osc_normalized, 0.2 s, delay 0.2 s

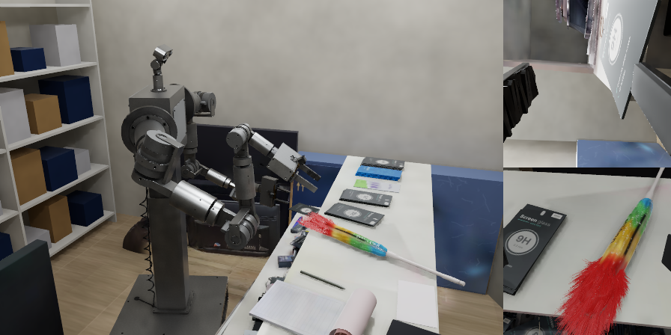R 646 -537 492, 82 -17 -54, -21 -98 0, 96. L 596 344 47, 85 -53 -4, -8 -6 -99, 59. Base. Camera 492 -1937 1054, -4 94 -34, 100 4 0

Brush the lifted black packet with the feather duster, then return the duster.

[0.000, 0.000, 0.000, 0.000, 0.000, 0.000, -1.00, 0.002, 0.007, 0.000, 0.008, -0.007, -0.002, -0.25, 0.000, 0.000, 0.000]
